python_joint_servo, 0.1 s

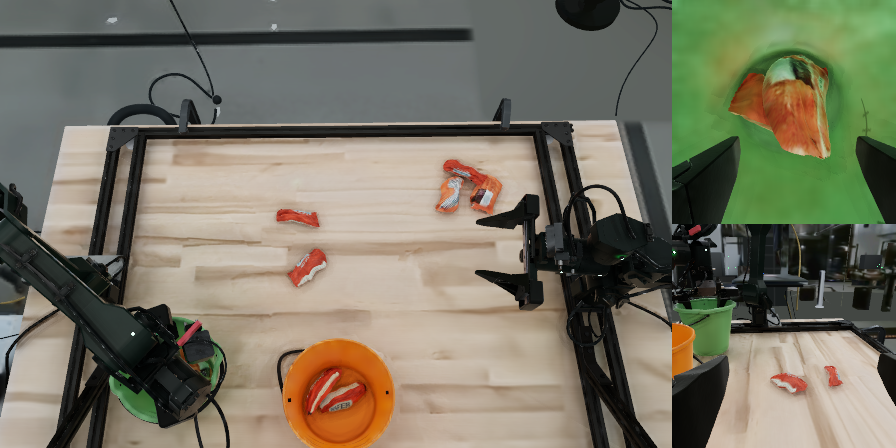R joints -2 0 2 -1 3 -3, 24 -217 205, 10 99 1, 99 -10 3, 80. L joints -39 83 55 -63 -1 -60, -147 281 98, 1 -1 -100, -94 -34 0, 60. Camera -288 21 1040, 39 0 -92, -1 -100 0
right.servo_j([-0.042, 0.000, 0.030, -0.016, 0.055, -0.047])
right.gripper.move(0.080)
left.servo_j([-0.688, 1.447, 0.963, -1.096, -0.013, -1.054])
left.gripper.move(0.060)

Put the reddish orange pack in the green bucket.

left.servo_j([-0.649, 1.363, 1.110, -1.288, -0.048, -0.955])
left.gripper.move(0.062)
